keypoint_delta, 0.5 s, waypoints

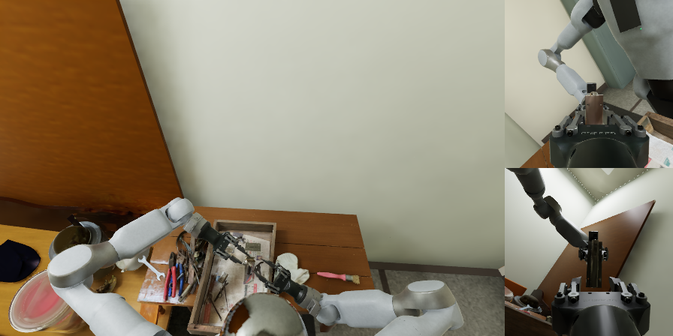R 26 946 375, -84 -36 41, 55 -50 67, 50. L -24 895 380, 83 29 -48, -56 49 -67, 32. Camera 1200, 0 74 68, 100 0 0

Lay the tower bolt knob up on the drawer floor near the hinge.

R474487506499497498506498507 L501499499511490512490507488
